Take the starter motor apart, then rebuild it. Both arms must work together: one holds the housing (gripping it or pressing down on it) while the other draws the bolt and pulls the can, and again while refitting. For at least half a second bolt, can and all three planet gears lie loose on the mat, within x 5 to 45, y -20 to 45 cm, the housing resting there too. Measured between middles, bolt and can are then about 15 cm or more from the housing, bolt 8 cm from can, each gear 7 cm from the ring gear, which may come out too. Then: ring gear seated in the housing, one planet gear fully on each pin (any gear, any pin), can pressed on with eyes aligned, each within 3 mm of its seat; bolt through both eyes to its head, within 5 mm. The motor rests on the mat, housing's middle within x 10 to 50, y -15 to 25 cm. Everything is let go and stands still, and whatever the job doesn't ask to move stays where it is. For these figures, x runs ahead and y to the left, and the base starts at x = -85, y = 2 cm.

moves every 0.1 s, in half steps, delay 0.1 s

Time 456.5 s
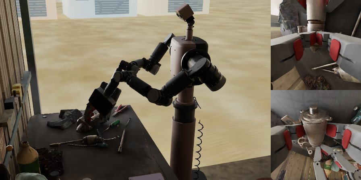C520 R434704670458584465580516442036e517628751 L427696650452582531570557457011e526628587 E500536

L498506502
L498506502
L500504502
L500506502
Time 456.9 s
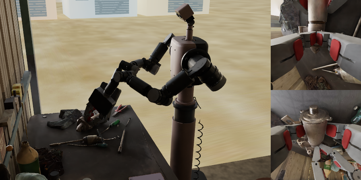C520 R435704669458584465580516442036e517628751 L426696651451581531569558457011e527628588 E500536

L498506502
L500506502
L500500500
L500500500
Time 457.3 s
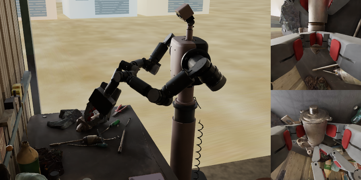C520 R435704669458584465580516442036e517628751 L427696651451581532569558457010e527628588 E500536

L504486502
L506470502
L504482500
L500496502
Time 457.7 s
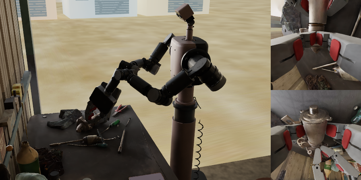C520 R435704669458584465580516442036e517628751 L428694651451582531569558457011e526627588 E500536

hold
hold
L496502500502500500500
L492506497502498500500
L494508498
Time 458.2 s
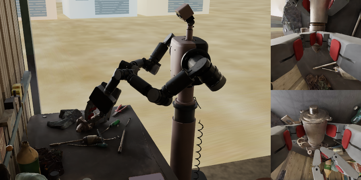C520 R435704669458584465580516442036e517628751 L427694651451581531569558457011e526627587 E500536

L496508500
L498506500
L500506502
L498506502
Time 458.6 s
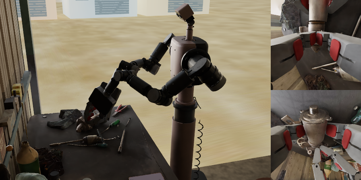C520 R435704669458584465580516442036e517628751 L427695650451581531570558458011e526627587 E500536

L498506502
L500506502
L500504502
L500504500
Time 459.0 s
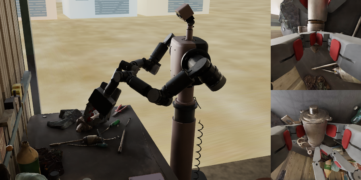C520 R435704669458584465580516442036e517628751 L426696650451582531570558458011e526628587 E500536

L500504500
L500504502
L500504502
hold
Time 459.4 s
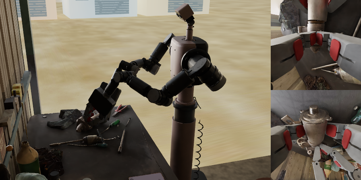C520 R435704669458584465580516442036e517628751 L426697650451581531570558458011e527628587 E500536

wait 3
R500502504 L500504500
R499502506 L500506500
R498502506 L502506502
R496500506500498500490 L502506500
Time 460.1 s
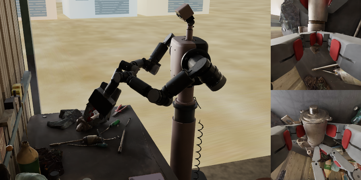C520 R434705670458584465580516442036e516628751 L426697651451581532570559458011e527628587 E500536

R496500504 L500504500
R494500505500498500490
R496502504
L502504502
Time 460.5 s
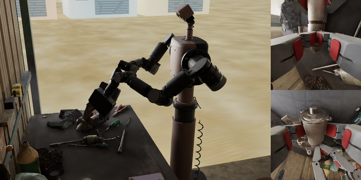C520 R434705670459584464581516444036e516628752 L426697651451581532569559459011e527628587 E500536

L500504502
L500504502
L500504504
R500500504 L500504504
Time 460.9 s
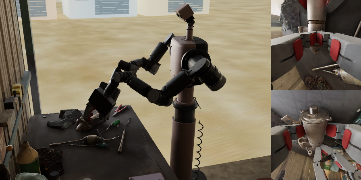C520 R433705671459584464581516444036e516627752 L426696651451581531569559458011e527628587 E500536

R500500500 L500500500 B500500500
L500500500
L499512490
hold
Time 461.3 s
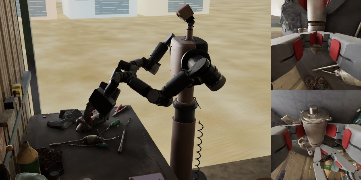C520 R433705671458584464581516443036e516627752 L426696652451581532569559458011e526628587 E500536

L498500500
hold
R498500502
R496500500500498500490
R496500500
R496500500
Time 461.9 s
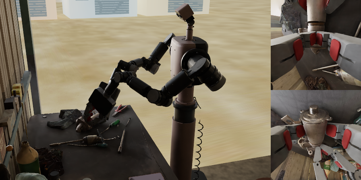C520 R433705671459584464581516444036e516626752 L426696651451581532569559458011e526628587 E500536

hold
hold
hold
hold
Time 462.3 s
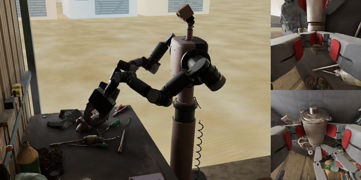C520 R433705670459584464581516444036e516626751 L426696651451581532569559458011e526628587 E500536

R498502500
R496502498
R496500496
R498500496
R498500498
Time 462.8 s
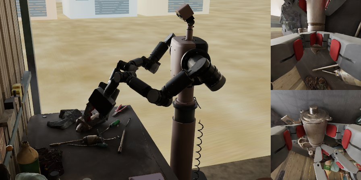C520 R432705670459584464581516444036e516625750 L426696652451581532569559458011e526628587 E500536

R496502500
R496502498
R498500496
R498500494
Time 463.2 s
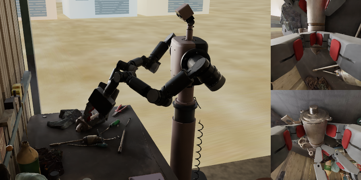C520 R431705670459584464581516444036e516623750 L426696652451581532569559457011e526628587 E500536

R496500494
R496500496
R496500496
hold
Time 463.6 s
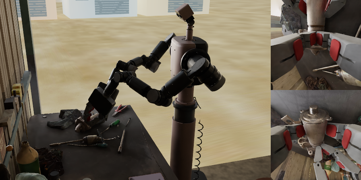C520 R431705669459584464581516444036e516622749 L426697652451581532569559457011e526628587 E500536

hold
hold
hold
R500500496
R498500494
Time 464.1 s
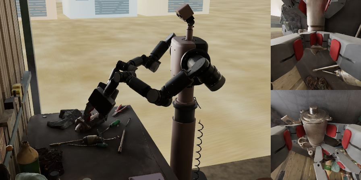C520 R431705669459584464581516444036e516621748 L426697652451581532569559457011e526628587 E500536

R497500492
R497500492
R498500494
hold
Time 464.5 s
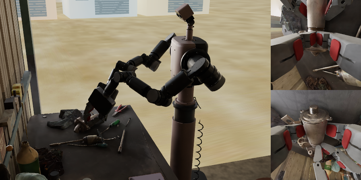C520 R430705668459584464581516443036e516619746 L426696652451581532569559457011e526628587 E500536

hold
hold
L504492496
L509484493500498502500
L513474489502496504500
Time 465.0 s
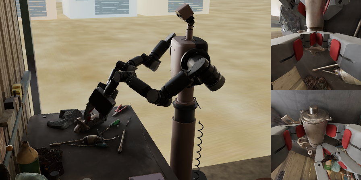C520 R430705668459584464581516443036e517619746 L427696651451581532569558457011e526629587 E500536

L519466485
L506474472
L491482463500498502500
L477490454
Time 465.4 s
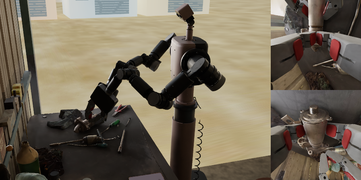C520 R430705668459584464581516443036e517619746 L429690647449580531569560459011e526631583 E500536

L470498448
L468502446
L467504452
L470512468
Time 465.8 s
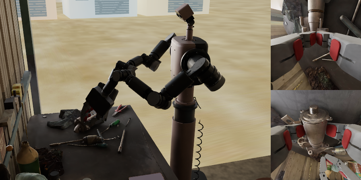C520 R430705668459584464581516443036e517619746 L423690637449580531569560459011e526628578 E500536

L473518482
L487512491
L496502496
hold
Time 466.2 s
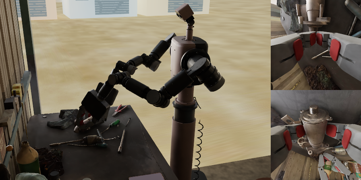C520 R430705668459584464581516443036e517619746 L418693632449580530569559459011e525626578 E500536

hold
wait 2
L498504506500502500500
L495508516
L493510518500504500500
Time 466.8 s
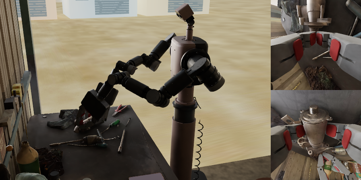C520 R430705668459584464581516443036e517619746 L418693633449580531569560458011e524625578 E500536

L493510516
L497506512
L499506510
L502506506
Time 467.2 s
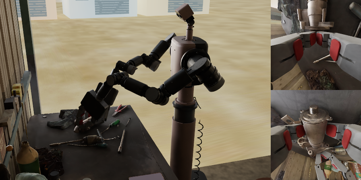C520 R430705668459584464581516443036e517619746 L417695637450580532568560457011e523624581 E500536

L502504504
L502502504
L504502504
hold
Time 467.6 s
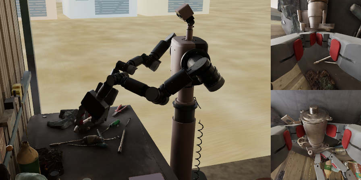C520 R430705668459584464581516443036e517619746 L417696638449580532568560457011e523624582 E500536

hold
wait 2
L502500500
L502500502
L504502502
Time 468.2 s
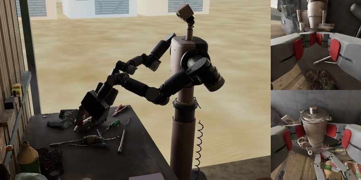C520 R430705668459584464581516443036e516619746 L417696638449580531568560457011e524624582 E500536

L504502502
L504502502
L504500502
L506500504
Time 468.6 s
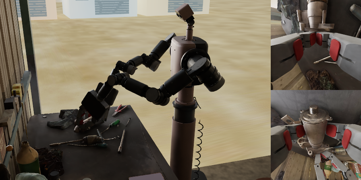C520 R430705668459584465581516443036e516619746 L417696638449580531568560457011e524625582 E500536

L506502504
L504502502
hold
hold
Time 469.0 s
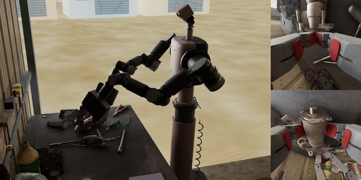C520 R430705668459584465581516444036e516619746 L418696638449580531568560457011e524625582 E500536

hold
L502502502
L504502504
L504502504
L504502504
L506502504
L506502504
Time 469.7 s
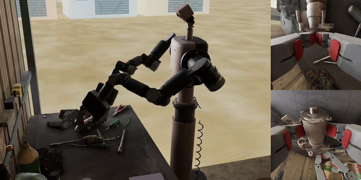C520 R430705668459584465581516444036e516619746 L418696638449580530568560457011e524625582 E500536

L504500504
L502502502
L502502502
L504502504
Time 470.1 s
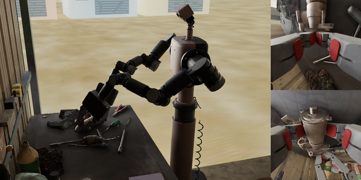C520 R430705668459584465581517444036e516619746 L418696638449580530568560457011e525626582 E500536

L504502502
hold
L502502504
L502502504
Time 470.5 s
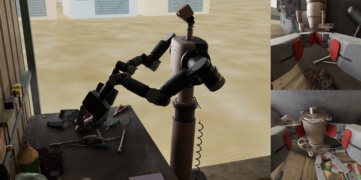C520 R430705668459584465581517444036e516619746 L418696638449580530568560457011e525626582 E500536

hold
hold
L504502502
L504502502
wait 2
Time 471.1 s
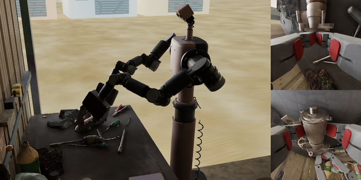C520 R430705668459584465581517444036e516619746 L418696638449580530568560458011e525626582 E500536

L504502504
R500498496 L506500506
R500496496 L505500508
R500496498 L505502508
L506502506
R500498496 L504502504
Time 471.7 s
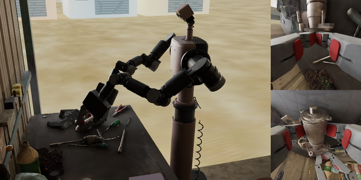C520 R430705668459584465581517444036e516619746 L419696639448580530569560458011e525626582 E500536

R500500496 L502502504
R500500496 L504502504
R500498496 L504502504
R500498496 L504502504
